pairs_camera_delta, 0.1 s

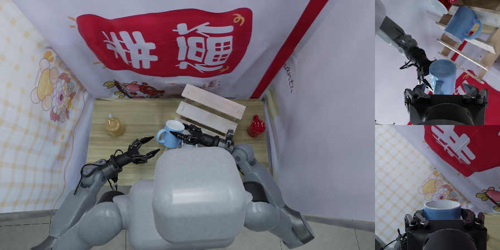R -56 12 1020, -93 -35 5, 21 -43 88, 79. L -135 78 1030, 89 -45 12, -37 -54 75, 88. Camera 1331, 0 -30 -96

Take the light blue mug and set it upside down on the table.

R: position x=-1 y=+1 z=-4 rotation rx=+0.4 ry=-0.4 rz=-0.2 grip=-15 | L: position x=+14 y=-4 z=-3 rotation rx=+1.1 ry=+0.0 rz=+0.7 grip=+1
